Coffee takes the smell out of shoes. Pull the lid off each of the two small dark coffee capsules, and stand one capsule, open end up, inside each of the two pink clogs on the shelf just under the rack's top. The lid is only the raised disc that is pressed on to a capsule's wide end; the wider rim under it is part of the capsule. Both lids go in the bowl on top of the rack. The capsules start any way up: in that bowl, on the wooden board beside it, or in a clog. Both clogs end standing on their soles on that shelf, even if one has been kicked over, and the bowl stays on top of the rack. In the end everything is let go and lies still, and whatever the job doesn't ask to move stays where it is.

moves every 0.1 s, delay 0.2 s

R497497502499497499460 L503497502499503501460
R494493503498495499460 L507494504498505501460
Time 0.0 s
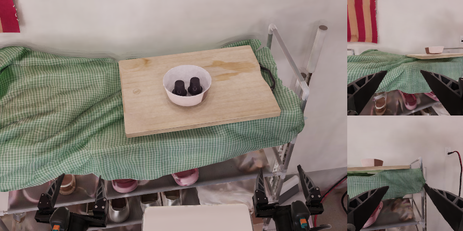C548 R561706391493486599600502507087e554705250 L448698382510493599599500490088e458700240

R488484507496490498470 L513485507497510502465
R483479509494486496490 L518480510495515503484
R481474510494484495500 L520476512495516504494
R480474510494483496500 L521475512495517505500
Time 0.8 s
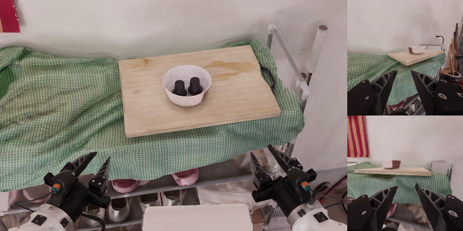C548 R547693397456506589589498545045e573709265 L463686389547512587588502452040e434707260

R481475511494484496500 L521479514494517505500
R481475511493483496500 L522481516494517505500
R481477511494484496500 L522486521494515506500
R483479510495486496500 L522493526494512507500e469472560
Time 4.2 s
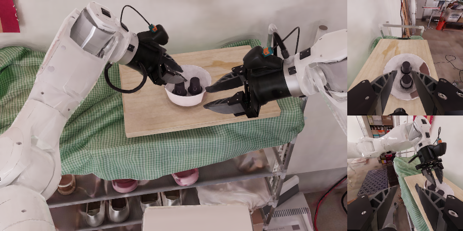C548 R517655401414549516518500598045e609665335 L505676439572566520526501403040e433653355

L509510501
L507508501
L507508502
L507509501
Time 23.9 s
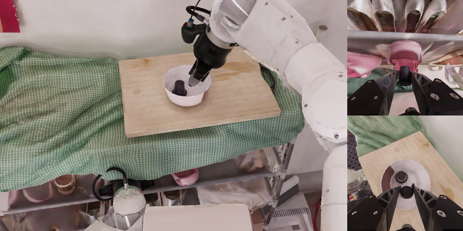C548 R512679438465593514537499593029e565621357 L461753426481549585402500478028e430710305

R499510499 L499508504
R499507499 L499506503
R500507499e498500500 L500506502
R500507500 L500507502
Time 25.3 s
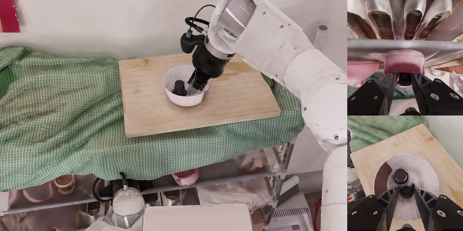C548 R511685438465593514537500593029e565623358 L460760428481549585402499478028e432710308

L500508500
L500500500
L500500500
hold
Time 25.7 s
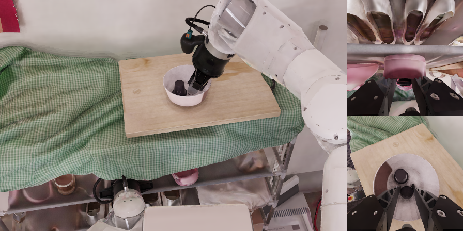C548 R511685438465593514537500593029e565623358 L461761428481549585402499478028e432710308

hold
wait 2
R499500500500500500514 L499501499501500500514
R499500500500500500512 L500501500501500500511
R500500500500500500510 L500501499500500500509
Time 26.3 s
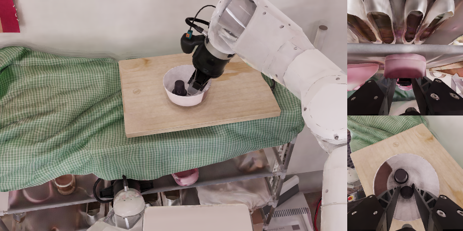C548 R511685438465593514537500593029e565623358 L460761429481548585402500478029e432710308

hold
hold
hold
R500499500 L500500498
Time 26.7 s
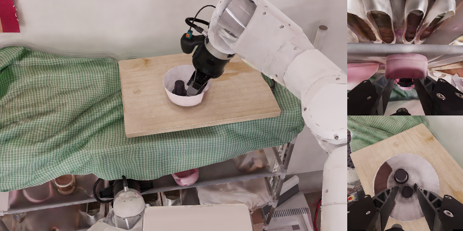C548 R511685438465593514537500593039e565623358 L461761429481548586402500478038e432710308

R499498500 L500500497
R499492500502500505500 L501496491
R498486501504500509500 L502493486
R500483499505500513500 L504487478
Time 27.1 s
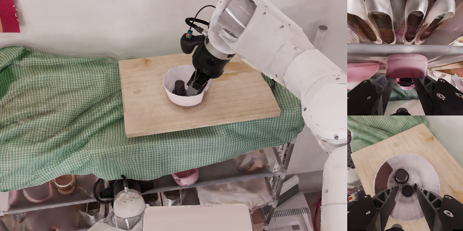C548 R511685438464592514536500593039e567623357 L461760428481548585402500478038e432711307

R497484496505499514500 L506482472
R499489497503500510500 L506485478
R498493496502500509500 L506484480501503500500
R499493496503500511500 L505480476500506500500
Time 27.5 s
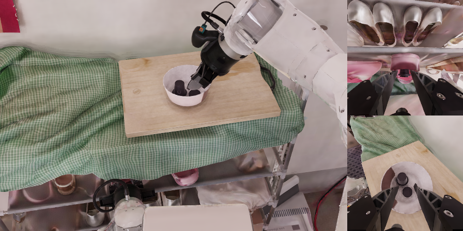C548 R511678437448583520536501593039e579624354 L463755418481549585402500478038e427710300

R501492496503501511500 L506478472500507500500
R499494496502500508500 L507474473501509500500
R499496497502499506500 L509474474501512500500
R500498498502500504500 L508474477501513499500
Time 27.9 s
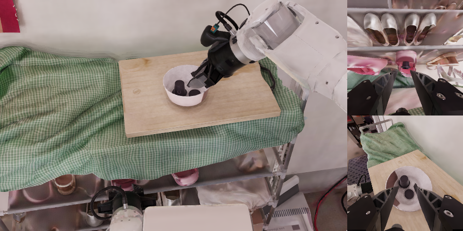C548 R511675436436574522536503593039e587626352 L466748407489549587401499488038e419707293

L512473480500513499500
L516471483501514500500
L516472486501513500500
L517474490500513500500
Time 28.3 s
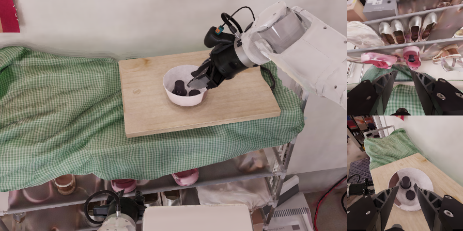C548 R511675435434571523536503593039e590627351 L471737399506549587400500507038e409699289

L522471493501513500500
L522469495502513500500
L523469495501513499500
L522469495501513500500
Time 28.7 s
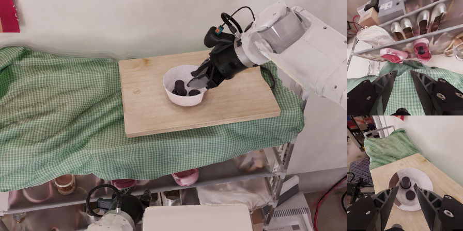C548 R511675435434571523536503593039e590627351 L478729395520549585403499523038e404694290

L522469495501513500500
L518467498501514500500
L514463501502514499500
L510465502502512500500
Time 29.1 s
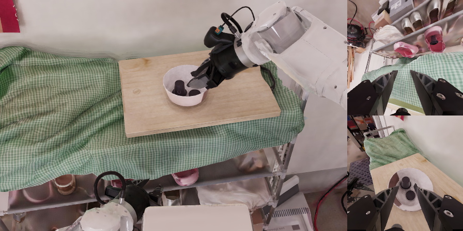C548 R511675435434571524536503593039e590627351 L488716392539550578410500544038e400689294

L507466504501512500500
L504463507501513500500
L500462509502512500500
L500462509502512500500
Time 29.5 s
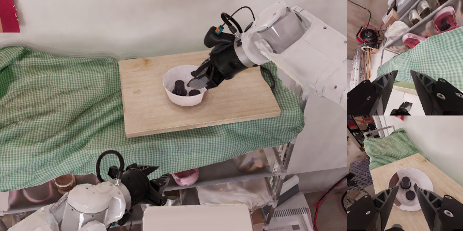C548 R511675435434571524536503593039e590627351 L492702393553549569421501561038e396682299

L500462508501513500500
L499462509501512500500
L497463510501512501500
L496463509501513500500
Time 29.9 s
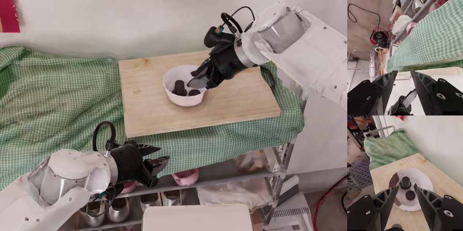C548 R511675435434571524536503593039e590627351 L493688395566549557434501575038e394675305

L494466509502512500500e497478516
L487469508501511500500e495475511
L480470507501512501500
L479471508501511500500
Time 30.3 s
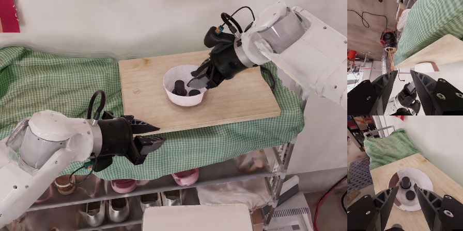C548 R511675435434571524536503593039e590627351 L491675397575548545448501585038e393670310

L480475507501510500500
L483479506500509500500
L486483505500507500500
L489486504501505500500e500489507
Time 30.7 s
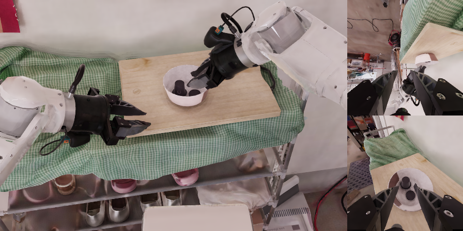C548 R511675435434571524536503593039e590627351 L483664398582548531465500594038e393663314

L491489503501504500500e500489505
L493492503500503500500
L494494503500503500500
L495494502
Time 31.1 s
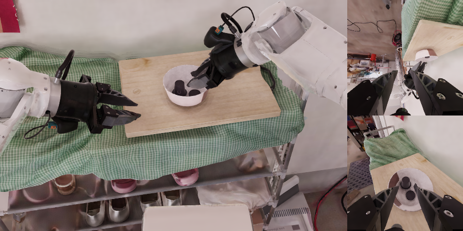C548 R511675435434571524536503593039e590627351 L480660399584548526470500596038e393660317

L495494502501502501500
L496494501501503501500
L496494501500503500500
L496496502
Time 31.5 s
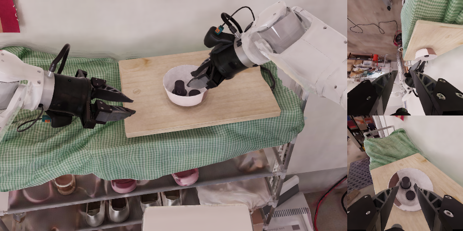C548 R511675435434571524536503593039e590627351 L478657399585548523474500597038e394659318

L498498502
hold
hold
hold
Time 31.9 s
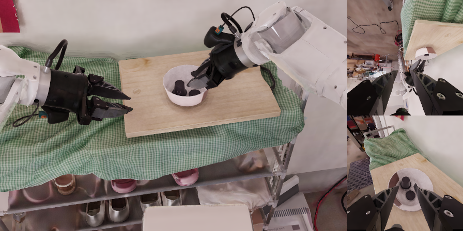C548 R511675435434571523536503593039e589627351 L477656400585548521476500597038e394658320

R497503501
R494506502
R489511504
R488512505
R491509503
R493507503
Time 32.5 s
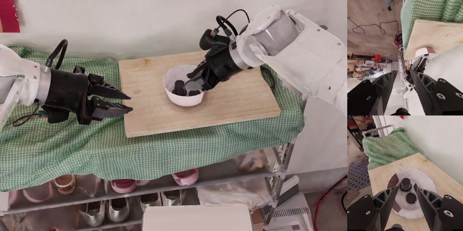C548 R507679436434571523536503593039e588628352 L477656400585548521476500597038e394658320

R493507504
R493507503
R495505503
R496504502
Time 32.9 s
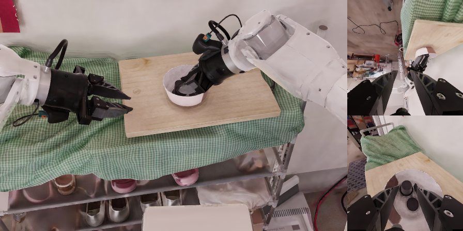C548 R504682437434571523536503593039e585630354 L477656400585548521476500597038e394658320

R496505502
R495505502
R495505502
R497502502
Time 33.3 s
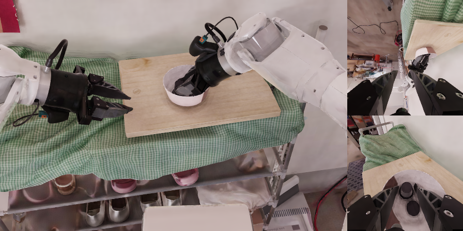C548 R502684438434571523536503593039e584631355 L477656400585548521476500597038e394658320

hold
hold
hold
hold
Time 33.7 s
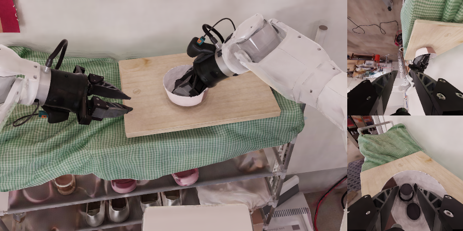C548 R502684438434571524536503593039e583631355 L477656400585548521476500597038e394658320

R500500500499500500461
R500500500499500500461
R500500500500500500473
R500501499500500500474
R501501499500500500474
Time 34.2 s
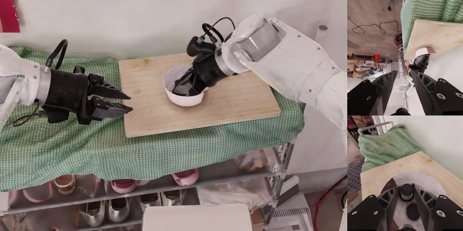C548 R502684439434571523536503593028e582631356 L477656400585548521476500597038e394658320

hold
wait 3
R502495500 L501500500500500498506
R502489500 L503500501500500495506
R504475499 L505501503500499490500
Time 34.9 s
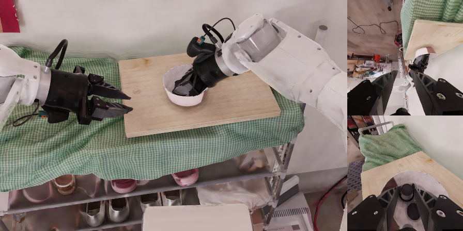C548 R502684438434571523536503593028e583631355 L477656400586547521476500597040e394659319

R506466498 L506501504500498487500
R506465497502500503490 L507502505500498485500
R504469494503499505490 L508501505500498484500
R500480488505497509490 L508502505499498483500
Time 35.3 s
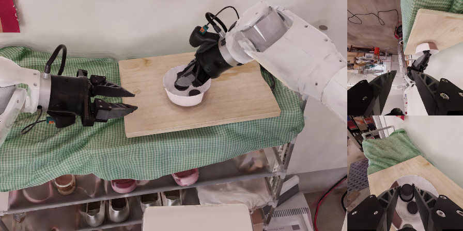C548 R504673437433570523536503593028e585628353 L480655401592531523475503597043e394663317

R496486484508495513490 L509501504499499483500
R496494481508495515490e532523486 L509502505499499483500
R494495480508495516490e528525486 L508502506499499482500
R494495480508494516490 L508502505499499483500
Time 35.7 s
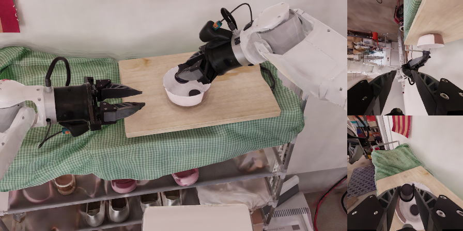C548 R503667433422558525531500595028e593629349 L483655403596510524475508596043e395668315

R495495480507494515490 L507502505499499484500
R495495481507495515490 L505501504500499489500
R495495480508496516490 L503502504499499493500
R495496480507496516490 L501499502500500496500
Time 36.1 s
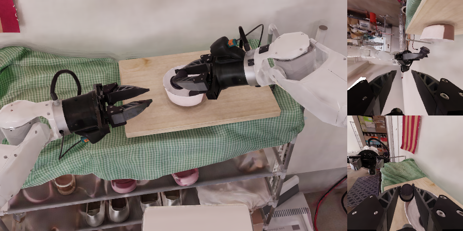C548 R501664424408532524523495597028e604639344 L486656405596487525477514596043e398676315

R495496480507496516490
R496495481507497516490
R497496483506497514490
R497497488504498509490
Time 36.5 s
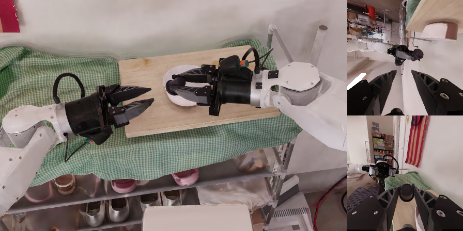C548 R499661416402506521520489597028e608646340 L487656406595483525477515596043e399677316

R497498491503498508490e501514497
R498497492503498508490e501514498
R499500492503498506490
R498498492503499506490
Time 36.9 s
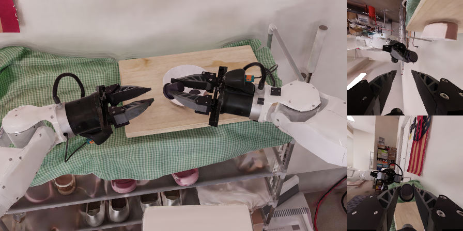C548 R499660412402492518519487597028e610651338 L487656406595483525477515596043e399677316

R498498493502499504490
R499499494502499504490
R499497494503499506490
R499501496523503499490
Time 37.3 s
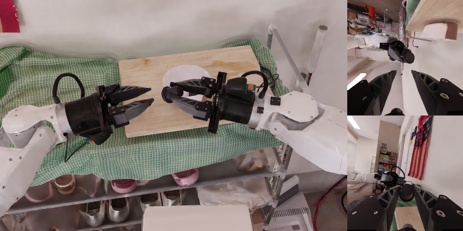C548 R498658410403484516519484597028e610654338 L487656406595483525477515596043e399677316

R498501498543508492490
R498500498549509491490
R499499498549509491490e500514497
R500500499550510491490e499521496
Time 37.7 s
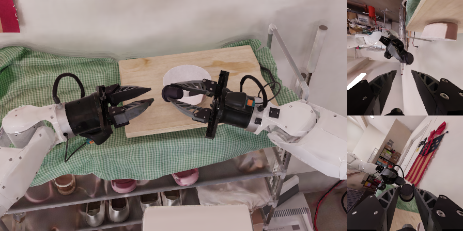C548 R498658409403481516524438574028e610656337 L487656406595483525477515596043e399677316

R500498500553510491490
R499498499557510490490
R499498499561511489490e496522497
R500499499564512489490e495522496
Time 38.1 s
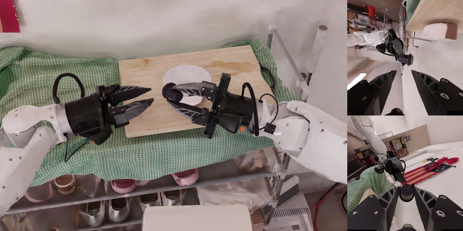C548 R498659409403481516522404520028e609661336 L487656406595483525477515596043e399677316

R500498498567512489490e495518497
R500498497569512488490e496514499
R499498496569512488490
R499499496566511488490
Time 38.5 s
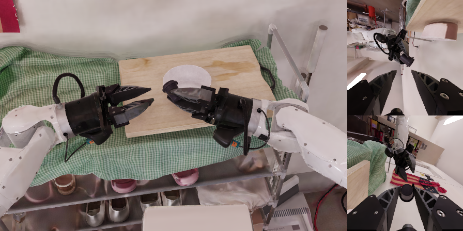C548 R498659410403481517507415448028e608666336 L487656406595483525477515596043e399677316

R499500496559510488490
R499500499552510490490
R499499500550509491490e497506501
R499500501528505495490e497506500
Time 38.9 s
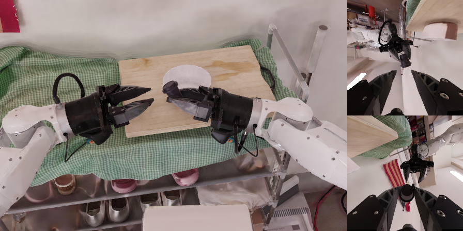C548 R498658408403481515487488402028e607667336 L487656406595483525477515596043e399677316

R501499502507502500490
hold
hold
hold
